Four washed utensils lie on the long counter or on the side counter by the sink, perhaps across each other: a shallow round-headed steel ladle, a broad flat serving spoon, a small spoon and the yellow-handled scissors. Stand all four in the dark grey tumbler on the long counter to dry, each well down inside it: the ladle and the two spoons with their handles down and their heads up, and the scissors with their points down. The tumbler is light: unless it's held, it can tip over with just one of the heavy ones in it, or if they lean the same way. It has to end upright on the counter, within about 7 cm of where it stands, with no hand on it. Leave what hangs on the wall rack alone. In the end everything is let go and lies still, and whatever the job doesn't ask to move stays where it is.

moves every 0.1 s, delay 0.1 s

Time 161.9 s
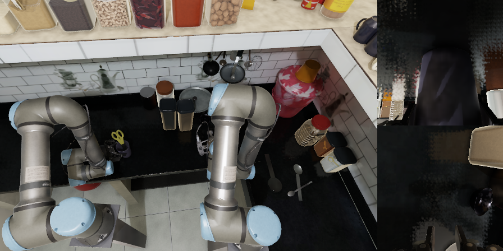C556 R544770408500579561477441577029 L413781396578549540454500589073

R553506503499524510500
R564508500499530513500
R574510496499534514500
R582511491500539516500
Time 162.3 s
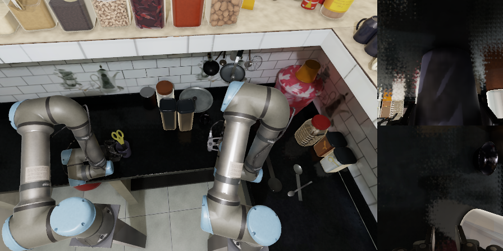C556 R564772408508580559509440579029 L413781396578549540454500589073

R587511485501542517500
R591512479502545519500
R593512471503547519500
R593512464504549519500
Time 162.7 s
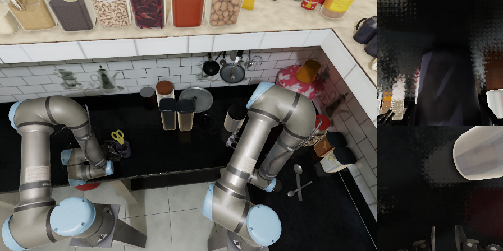C556 R591775402520582554554445564029 L413781396578549540454500589073

R590513457506550519500
R586513451507551518500
R581512445508550517500
R574511441508549516500
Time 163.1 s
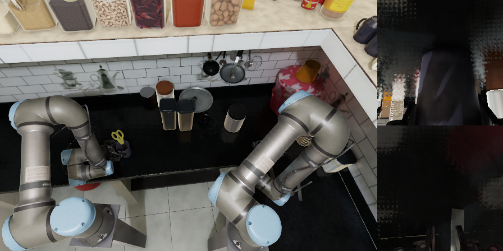C556 R627780384533584543592462505029 L413781396578549540454500589073

R567511438509548515500
R558510439509546514500
R550509440509543512500
R542509443509539511500
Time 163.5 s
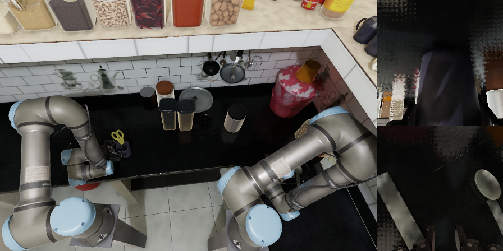C556 R650784361540586531583481447029 L413781396578549540454500589073

R534508448509536509500
R527506455508530507500
R520505463506524506500
R514503472504518504500
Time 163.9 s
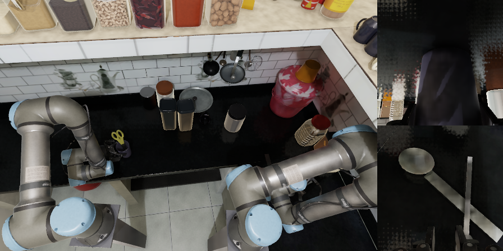C556 R662787343542588523554496416029 L413781396578549540454500589073

R507502483503511503500
R503500492501505501500
R500501497
R499501500
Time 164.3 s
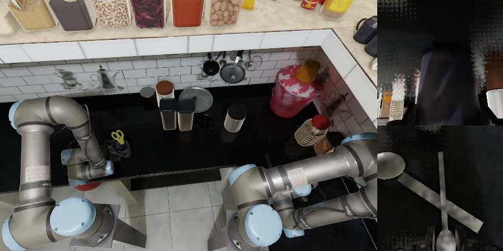C556 R664787337542588520543500409029 L413781396578549540454500589073

hold
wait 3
R506507502
R514522506500498500500
R517528507
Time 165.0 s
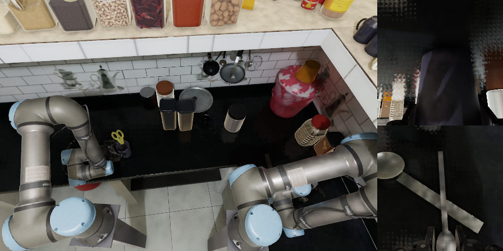C556 R665789337542588520542500409029 L413781396578549540454500589073

R510519505
R502506502
hold
hold
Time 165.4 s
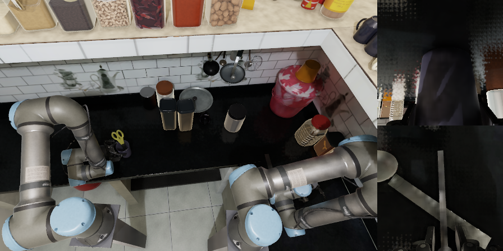C556 R669795338542588520544500410029 L413781396578549540454500589073

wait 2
R500501500500500500492
R500501500500500500492
R500501500500500500492
R500501501
hold
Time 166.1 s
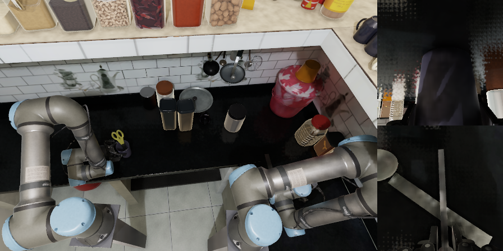C556 R669795338542588520544500410020 L413781396578549540454500589073

hold
R500501499
R501502499
R501502500
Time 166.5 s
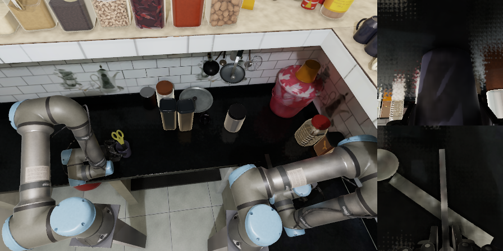C556 R669796339542588521544500410020 L413781396578549540454500589073

R501501500
R499501500
R499502500
hold
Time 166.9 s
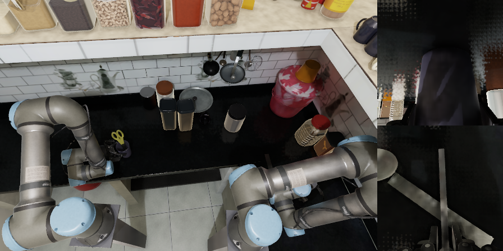C556 R669796339542588521544500410020 L413781396578549540454500589073

R500500500
hold
R500499500
R500498500
R500497500
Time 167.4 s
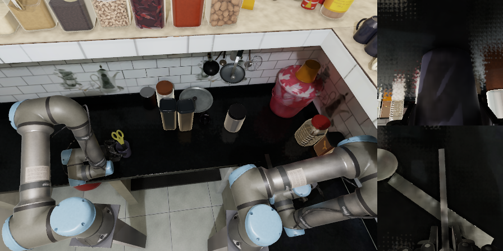C556 R669796339542588521544500410020 L413781396578549540454500589073

R500498500
hold
hold
hold
R500500500
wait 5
R500500500500500500480
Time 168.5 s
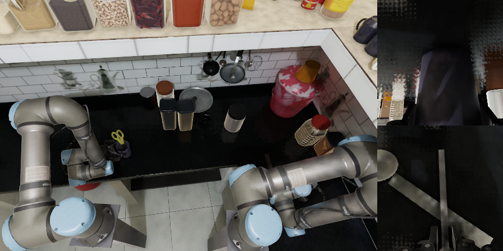C556 R669795339542588520544500410020 L413781396578549540454500589073

R500500500500500500480
R500500500500500500480
R500500500500500500492
R500500500500500500492
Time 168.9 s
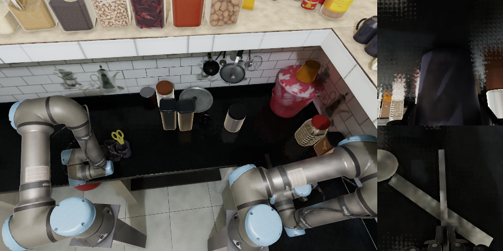C556 R669795339542588520544500410008 L413781396578549540454500589073

R500500500500500500492
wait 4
R500487501
R499473502
R498457510
R497451518
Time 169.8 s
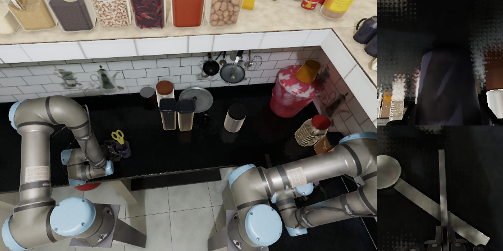C556 R669791339542588520544500410008 L413781396578549540454500589073

R497456521
R497465517
R498483509
R499493504
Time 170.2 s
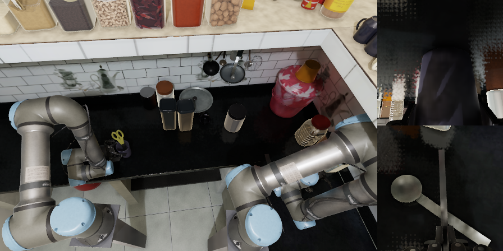C556 R668775346542588521544500410008 L413781396578549540454500589073

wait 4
R498500502500498500492
R493499509499494499492
R485498520497487497492
R475497531495480496492
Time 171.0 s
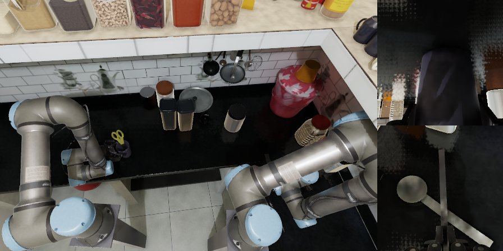C556 R667774348542588522548499412008 L413781396578549540454500589073

R466496539493474495492
R456495545492468494492
R446493550491463492492
R437492552491459490492
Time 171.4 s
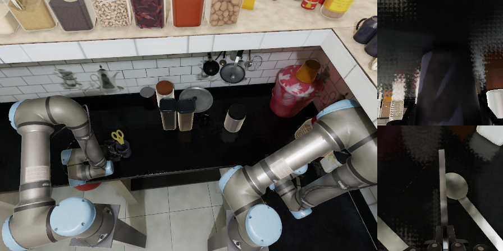C556 R657773361540588526570490429008 L413781396578549540454500589073

R428491553490455488492
R420491551490452487492
R412490548490450486492
R405490542491449485492
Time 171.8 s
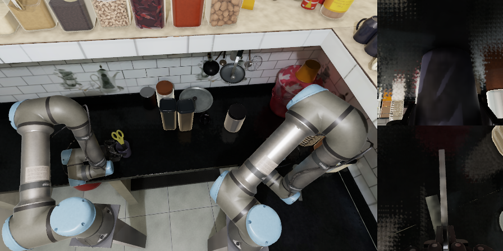C556 R629770383533587537594470486008 L413781396578549540454500589073

R400490535492448484492
R397491526493447484492
R396490518494447483492
R397490510495449483492
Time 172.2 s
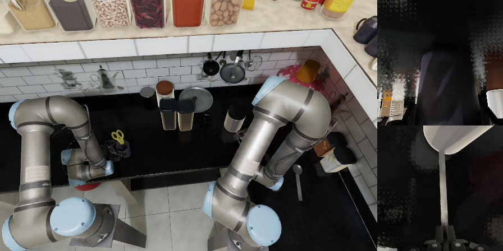C556 R593767397522586546575455548008 L413781396578549540454500589073

R401490503497451483492
R406491496498454484492
R413492489499456485492
R421492485499460486492
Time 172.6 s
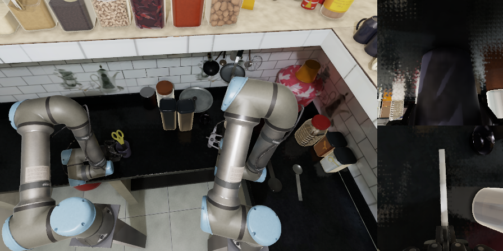C556 R558763399510585552523448582008 L413781396578549540454500589073

R431493483500465487492
R441494482501470489492
R453495483501476491492
R466496486501482493492
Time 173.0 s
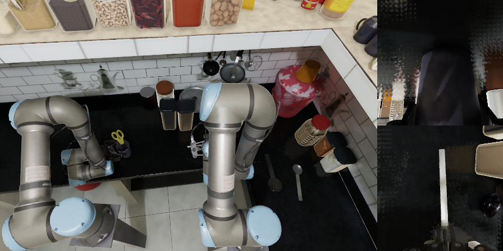C556 R535761395501585553483448584008 L413781396578549540454500589073

R480497492500489496492
R491499496500495498492
R498500499
hold
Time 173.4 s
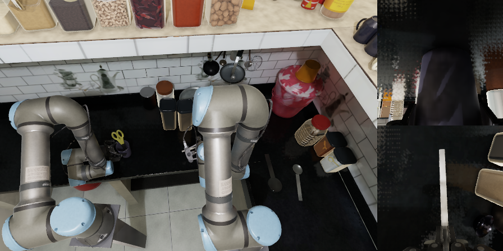C556 R526760391497585553465449579008 L413781396578549540454500589073

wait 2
R497499502501499500492
R489498506502494498492
R476496513504487496492
R462494519506479493492
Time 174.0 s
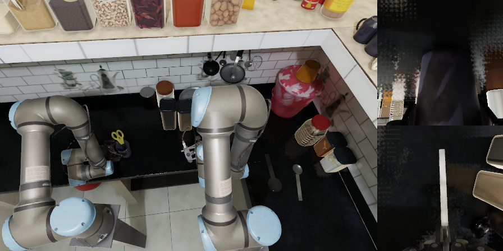C556 R525760392497584554464449578008 L413781396578549540454500589073

R448492522508474491492
R435489523510469489492
R424485522513465487492
R414481520515462486492
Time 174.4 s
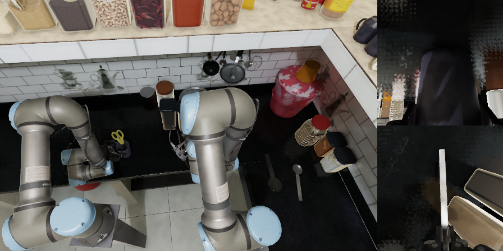C556 R505756402487579560433448553008 L413781396578549540454500589073

R406477514517461486492
R399473507518461485492
R396471499520461485492
R395469491521463485492
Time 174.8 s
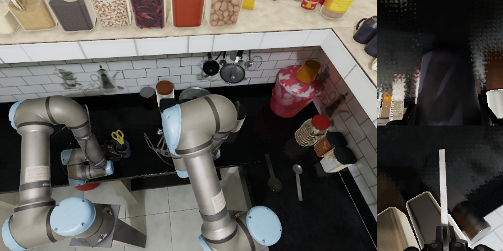C556 R476749408472571565411456511008 L413781396578549540454500589073

R399468484521465487492
R404466477520468488492
R413468474519471489492
R424471472518475491492
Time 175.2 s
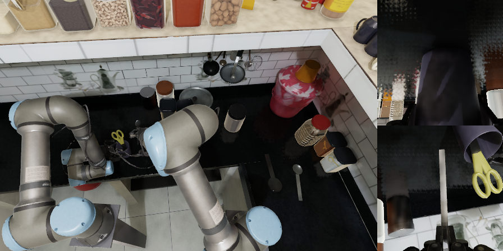C556 R435736404453559565413479456008 L413781396578549540454500589073

R437475474515480493492
R454481478511485495492
R471488486507491497492
R488494493503496499492
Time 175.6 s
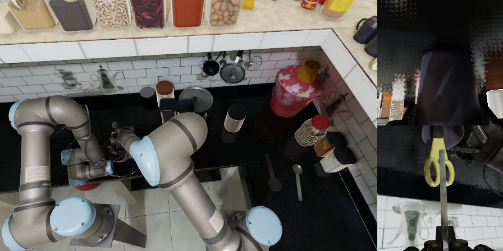C556 R413727396443553563425496434008 L413781396578549540454500589073

R496498498
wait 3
R500505500
R499511500
R499517500
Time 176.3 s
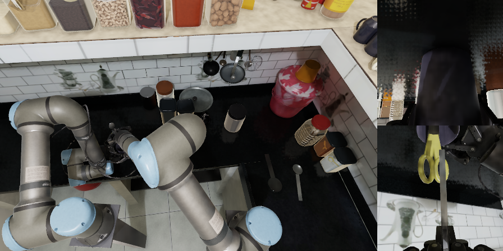C556 R411727395442552562426498433008 L413781396578549540454500589073

R500515500
R500515499500499499492
R499515500
R499517500
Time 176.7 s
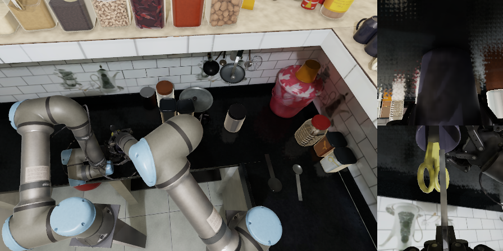C556 R411733395442553562426498432008 L413781396578549540454500589073

R499516501499500499492
R500516500
R499517500498500498492
R499518500
